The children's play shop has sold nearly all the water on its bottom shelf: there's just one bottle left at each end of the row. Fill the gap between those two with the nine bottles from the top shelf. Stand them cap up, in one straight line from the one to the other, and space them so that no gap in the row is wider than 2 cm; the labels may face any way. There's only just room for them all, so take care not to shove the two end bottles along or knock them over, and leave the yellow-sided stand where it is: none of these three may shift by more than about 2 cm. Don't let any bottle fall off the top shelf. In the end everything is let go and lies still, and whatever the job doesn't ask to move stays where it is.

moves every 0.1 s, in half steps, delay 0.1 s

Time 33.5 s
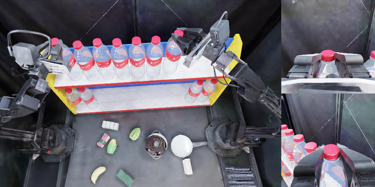C566 R530615355427500568568500573019 L433618350515501599401498515022

R530482425502498504490 L486480449504500496490
R531484433 L484480449504500494490
R529486443502502502490 L482478449504500494490
R528488449502504502490 L484480449504500494490
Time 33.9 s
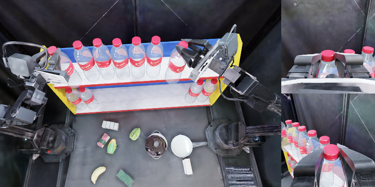C566 R533614343426500567567501574019 L433617341516501599401498516022

R526492455502506502490 L484480449504498496490
R526494459502508502490 L486482449
R526504463502510502490 L489488447
R526512465502512502490 L491492443
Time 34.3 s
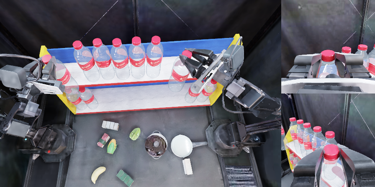C566 R535615335428501569569501572019 L432616332515500599401498515022

R526532469502516502490 L499512446502496494490
R525548473504522502490 L507530448502496494490
R525562485504526502490 L516550465504494496490
R522568495506528502490 L523562479504494496490
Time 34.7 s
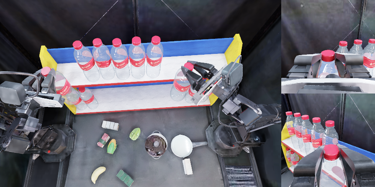C566 R537623329435503576576501565019 L432620324514501599401499514022

R522572501506530502490 L526570491504492496490
R516544503506522502490 L516546497502494498490
R512544501506520502490 L516548501502494498490
R512552501506524504490 L518556503502492496490
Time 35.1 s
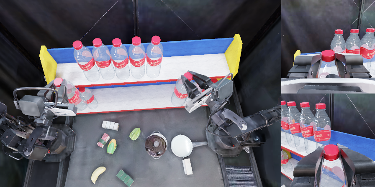C566 R540635329447503585585501553019 L437631321511500599401500511022

R514570501506530502490 L524568505502490496490
R512544499506522502490 L516546505504492498490
R510542498508520502490 L514548505504494498490
R512546501508522504490 L518556505504492496490
